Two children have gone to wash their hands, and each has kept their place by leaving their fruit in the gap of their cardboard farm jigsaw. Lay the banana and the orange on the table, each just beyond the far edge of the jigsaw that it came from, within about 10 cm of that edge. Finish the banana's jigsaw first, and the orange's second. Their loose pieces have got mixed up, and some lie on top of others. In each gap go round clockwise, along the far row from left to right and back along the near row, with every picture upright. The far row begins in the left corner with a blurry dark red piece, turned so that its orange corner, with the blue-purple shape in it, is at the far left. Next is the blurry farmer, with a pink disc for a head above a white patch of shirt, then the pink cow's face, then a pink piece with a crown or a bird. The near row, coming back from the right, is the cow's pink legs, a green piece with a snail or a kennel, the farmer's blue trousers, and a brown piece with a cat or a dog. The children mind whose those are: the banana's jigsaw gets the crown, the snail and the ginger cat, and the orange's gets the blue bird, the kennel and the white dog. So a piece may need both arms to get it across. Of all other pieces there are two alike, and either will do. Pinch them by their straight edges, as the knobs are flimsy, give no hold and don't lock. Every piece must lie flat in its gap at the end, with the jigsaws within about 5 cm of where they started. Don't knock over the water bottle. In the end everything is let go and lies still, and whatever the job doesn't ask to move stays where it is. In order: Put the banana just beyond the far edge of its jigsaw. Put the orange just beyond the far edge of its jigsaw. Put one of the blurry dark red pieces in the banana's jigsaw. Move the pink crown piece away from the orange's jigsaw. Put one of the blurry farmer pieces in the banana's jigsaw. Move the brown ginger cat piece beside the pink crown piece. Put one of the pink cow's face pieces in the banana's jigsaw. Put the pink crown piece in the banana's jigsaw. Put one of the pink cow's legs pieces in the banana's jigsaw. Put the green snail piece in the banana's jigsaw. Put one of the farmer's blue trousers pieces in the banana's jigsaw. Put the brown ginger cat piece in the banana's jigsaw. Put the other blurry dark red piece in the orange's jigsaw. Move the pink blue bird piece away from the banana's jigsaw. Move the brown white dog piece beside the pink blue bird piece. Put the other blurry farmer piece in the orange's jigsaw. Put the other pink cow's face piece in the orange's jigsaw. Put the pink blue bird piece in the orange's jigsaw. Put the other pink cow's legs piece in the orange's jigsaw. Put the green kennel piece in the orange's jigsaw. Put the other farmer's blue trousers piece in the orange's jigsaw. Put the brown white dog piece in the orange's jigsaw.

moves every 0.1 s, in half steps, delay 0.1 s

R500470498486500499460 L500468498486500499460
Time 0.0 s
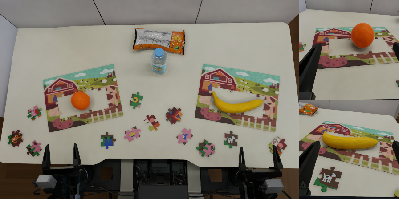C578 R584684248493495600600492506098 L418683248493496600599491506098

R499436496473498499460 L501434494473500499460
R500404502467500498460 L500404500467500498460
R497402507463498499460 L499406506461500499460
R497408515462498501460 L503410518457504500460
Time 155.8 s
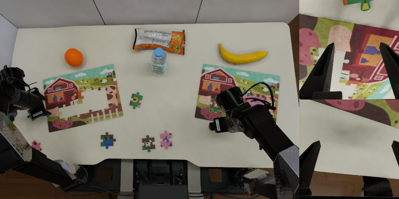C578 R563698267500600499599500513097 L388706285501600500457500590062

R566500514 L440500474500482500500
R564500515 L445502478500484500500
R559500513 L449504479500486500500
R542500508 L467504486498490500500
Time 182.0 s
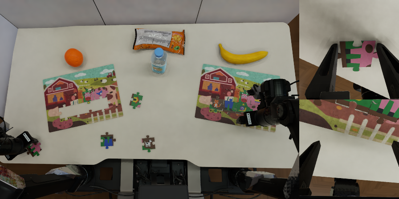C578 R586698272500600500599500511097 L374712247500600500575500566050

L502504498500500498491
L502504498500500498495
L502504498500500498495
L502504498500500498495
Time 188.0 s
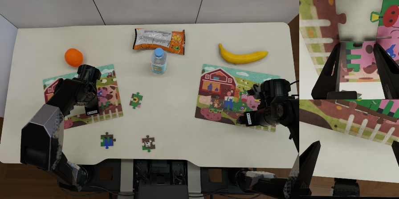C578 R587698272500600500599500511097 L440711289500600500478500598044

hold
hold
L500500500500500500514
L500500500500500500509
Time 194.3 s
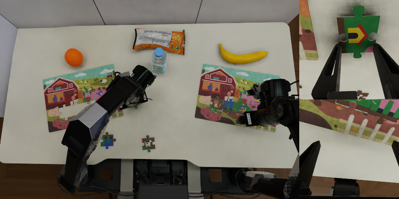C578 R587698272500600500599500511097 L478710289500600500591500541044

L457494498500454500500
L439488499502462500500
L437484501504462497500
L437484499502462498500
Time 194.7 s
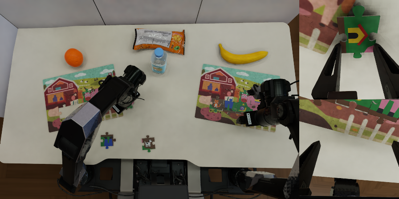C578 R587698272500600500599500511097 L470710289499600499570501572044

L437484499502460500500
L439486499502460500500
L437486499504462499500
L437486499504462499500
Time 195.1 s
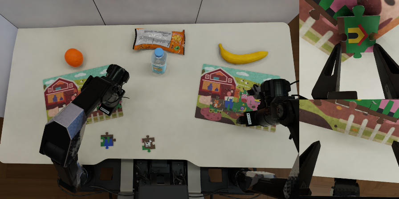C578 R587698272500600500599500511097 L460709288500600498551501586044

L437486499502460500500
L437488499502460500500
L439490499502462500500
L461492499502476500500
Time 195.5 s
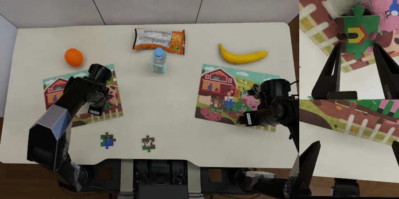C578 R587698272500600500599500511097 L448708288500600498525501597044

L465492500504476499500
L465494500504474499500
L467494500502476500500
L474494501502476502500
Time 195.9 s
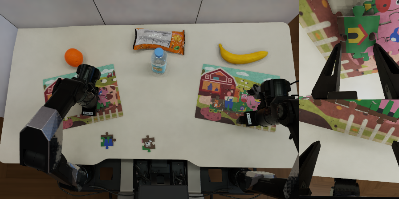C578 R587698272500600500599500511097 L440708287501600499505501600044

L478496500502474502500
L478496500502476500500
L486496501502486500500
L490500502502486500500
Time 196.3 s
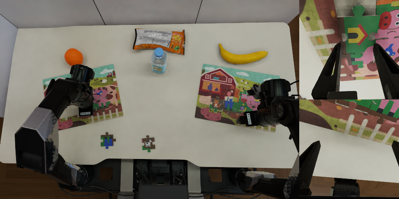C578 R587698272500600500599500511097 L436708287500600499489501599044

L494506501502482502500
L494506501502486502500
L496506501
L498508500
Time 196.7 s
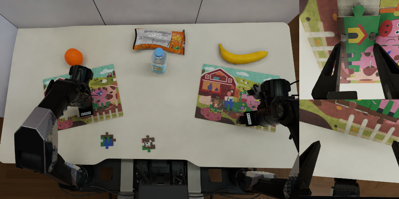C578 R587698272500600500599500511097 L435709287500600500479500598044

L498504500
hold
hold
hold
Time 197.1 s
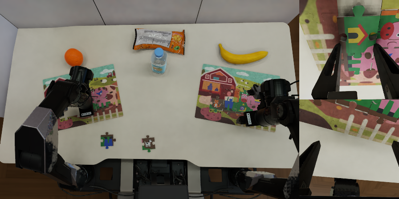C578 R587698272500600500599500511097 L435710287500600500479500598044

hold
L498500502500500500507
L498504502
L500506500
L500506500
L500506500
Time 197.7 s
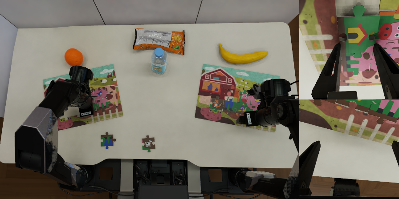C578 R587698272500600500599500511097 L435710288500600500479500598044

hold
hold
hold
L500502498500500500514
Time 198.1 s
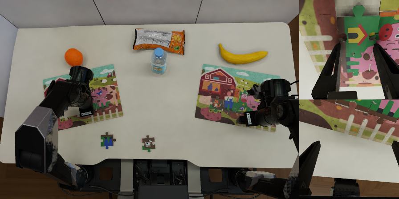C578 R587698272500600500599500511097 L435711288500600500479500598044

L500500498500500500509
L500500500500500500505
hold
hold
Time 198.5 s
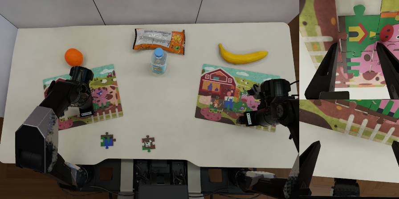C578 R587698272500600500599500511097 L435711287500600500479500598053

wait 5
L511484482500502500500
L520468466500506500500
L533470449500508500500
L538480442502508498500
L537490438500510500500
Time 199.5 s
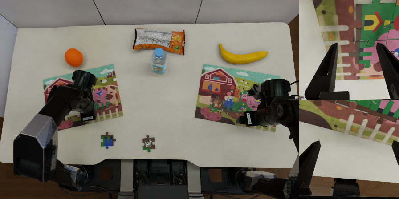C578 R587698272500600500599500511097 L437708283500600500480500598053

L536492442502510500500
L537494444502512500500
L535496447502512500500
L535498447502510498500
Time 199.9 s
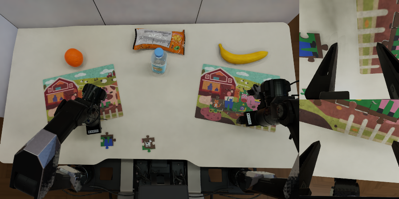C578 R587698272500600500599500511097 L444707271499600499485501599053

L535498447502510498500
L531498449502510500500
L529500456502510500500
L520500468502508500500
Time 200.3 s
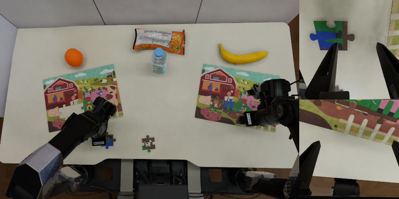C578 R587698272500600500599500511097 L450707262500600499490501600053

L518502474
L516502477
L514504479
L510502488
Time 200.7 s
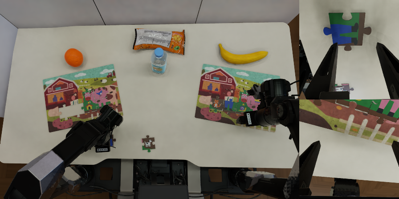C578 R587698272500600500599500511097 L453707256499600500493500600053

L506504491
L508504488
L508506486
L506508491
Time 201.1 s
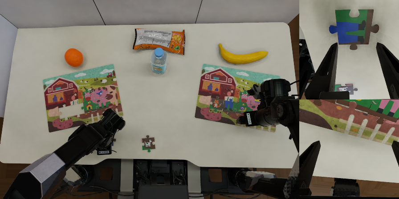C578 R587698272500600500599500511097 L455708254499600500493500600053

L503512495
L502508498
L502504498
hold
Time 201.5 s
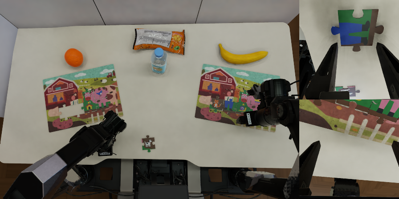C578 R587698272500600500599500511097 L455709253500600500493500600053

hold
L498506500
L494510499
L494510499
L496510501
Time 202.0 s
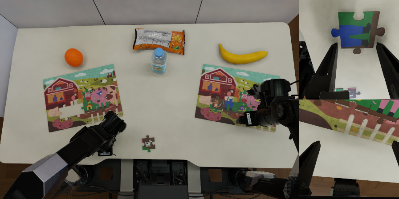C578 R587698272500600500599500511097 L455711253500600500494500600053

L498512500
L498510500500502500485
L498506500498502500485
L500502502500500500491
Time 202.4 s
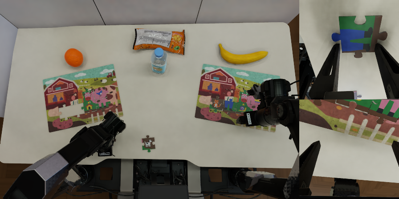C578 R587698272500600500599500511097 L454712252500600500494500600046

L500502502500500500494
L500502502500500500494
L500502502500500500495
L500502502500500500505
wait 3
L500490502
L500480502
L498482500500548500500
L498490500500596500500
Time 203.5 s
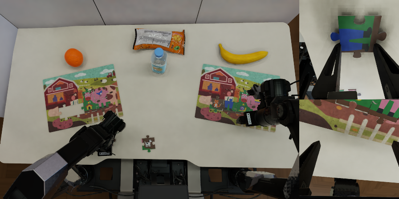C578 R587698272500600500599500511097 L454711253500600500502500600044

L500496498500608500500
L500496498500608500500
L500496498500610500500
L500496498500610500500
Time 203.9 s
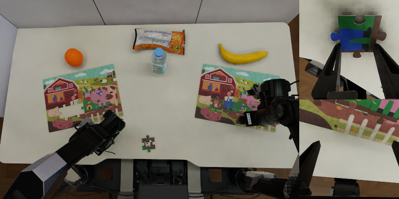C578 R587698272500600500599500511097 L454710253500600499565500576044

L500496498500610500500
L500498498500610502500
L482496511500578502500
L464494523500548500500
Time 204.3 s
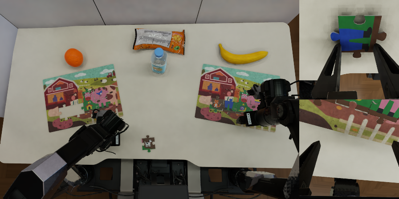C578 R587698272500600500599500511097 L454710253500600499600500497044

L451492533500532500500
L448492536500530500500
L448490536500532500500
L448490536500532500500
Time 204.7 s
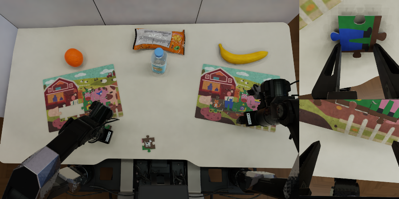C578 R587698272500600500599500511097 L446709260500600499595499467044

L448492536500532500500
L448494536500532500500
L448494536500530500500
L448492536498532502500
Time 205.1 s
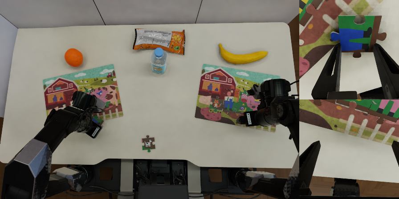C578 R587698272500600500599500511097 L436708267501600500582499443044

L448492536498532502500
L448494536500532500500
L449496534500532500500
L451496533498530500500
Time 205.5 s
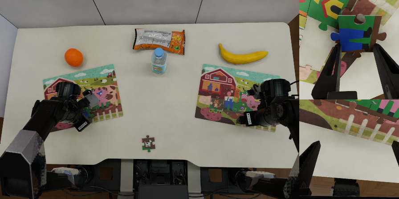C578 R587698272500600500599500511097 L428707274500600500567500426044

L469496520498518500500
L473498517498518500500
L472498515498526500500
L475498517500518500500
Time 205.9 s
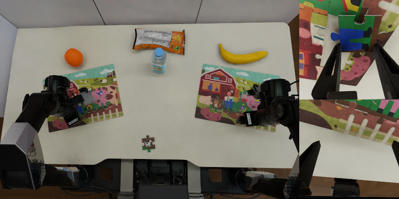C578 R587698272500600500599500511097 L420707279501600500549500413044

L480500512498520500500
L484500511498524500500
L483502509498520500500
L491502504500510500500
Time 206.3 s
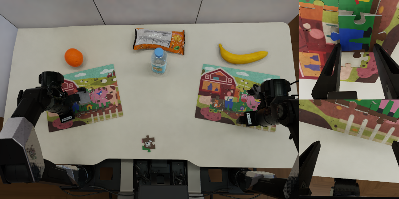C578 R587698272500600500599500511097 L416707282500600500535500406044

L494504501500510500500
L496508501500516500500
L498510500500514500500
L500510498498506500500
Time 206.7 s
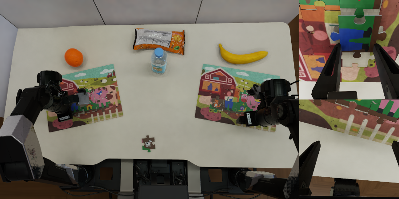C578 R587698272500600500599500511097 L415708283500600500526500403044

L500510498
L500506498
hold
hold
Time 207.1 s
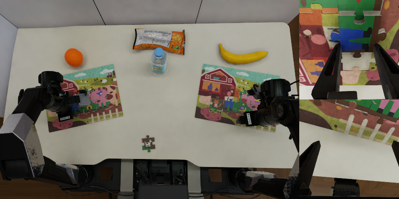C578 R587698272500600500599500511097 L415710283500600499525499403044

hold
L502502498500500500507
L502504500
L502508500
L502508500
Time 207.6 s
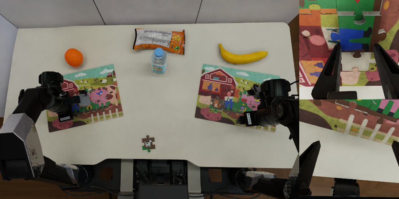C578 R587698272500600500599500511097 L415711283500600499524499403044

L502506500
hold
hold
hold
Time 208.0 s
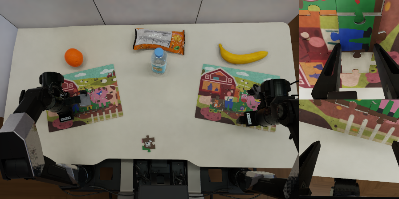C578 R587698272500600500599500511097 L415711283500600499524499403044

L500500500500500500514
L500500500500500500509
hold
hold
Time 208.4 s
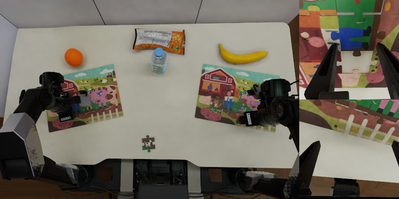C578 R587698272500600500599500511097 L415712283500600499524499403054

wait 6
L517478493
L532456488500502500500
L555456480502506500500
L567470475504506499500
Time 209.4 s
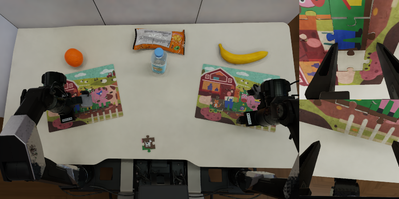C578 R587698272500600500599500511097 L418708281500600498525498403053

L547486479502506500500
L543492480500506500500
L549494477
L560496471498508500500
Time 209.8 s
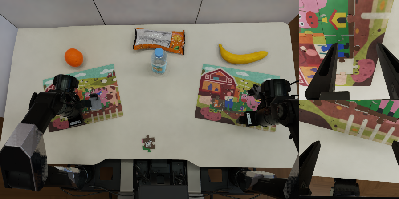C578 R587698272500600500599500511097 L428705278500600500524500403053

L562496470500508500500
L560498473500508500500
L560498473500508498500
L560498473500506498500
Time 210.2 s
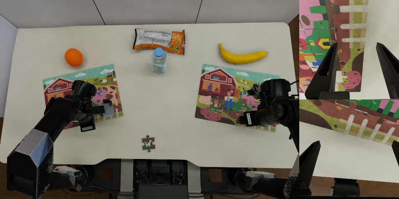C578 R587698272500600500599500511098 L439705273499600500521500402053

L560498473500506500500
L560498473500508500500
L558500473500508498500
L558500473498506498500
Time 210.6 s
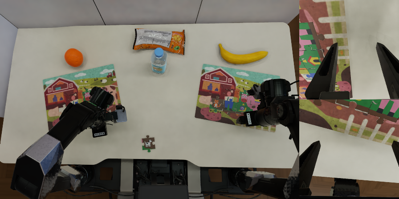C578 R587698272500600500599500511098 L450705268499600500518500402053

L560500475498506500500
L560500475498508500500
L558500473498508500500
L558500473498506500500
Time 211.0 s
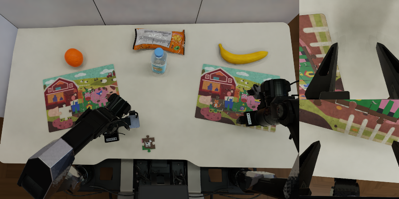C578 R587698272500600500599500511098 L461704264500600500516500401053

L560502473498506500500
L558502473498506500500
L558502473498508500500
L558502473498506500500
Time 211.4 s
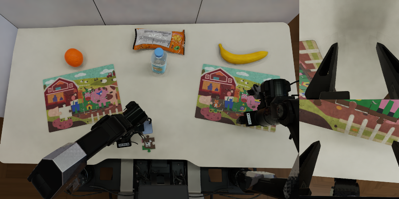C578 R587698272500600500599500511098 L471704261500600500514500401053

L558502471
L558502471
L558504473
L554506474
